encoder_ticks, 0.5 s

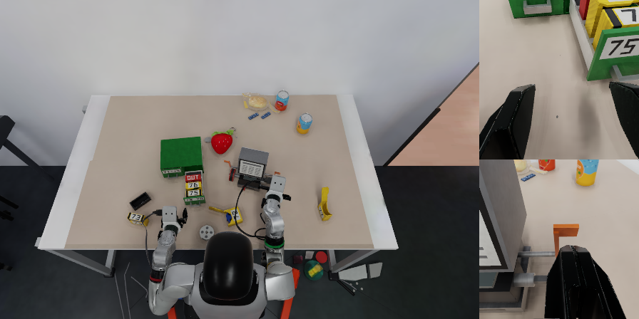R joints -34 -2 -5 -26 15 68 -26, 392 -156 123, 93 -18 -33, -20 -98 0, 0. L joints 10 23 20 -46 -36 57 5, 275 224 51, 89 2 -46, 4 -100 3, 58. Camera -108 -15 1107, 51 1 -86, 5 -100 2
1656,2029,1988,1752,2216,2819,1749,0,2157,2313,2272,1526,1634,2697,2108,58

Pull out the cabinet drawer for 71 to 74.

1656,2029,1988,1752,2216,2819,1749,0,2024,2458,2272,1791,1626,2595,1987,59
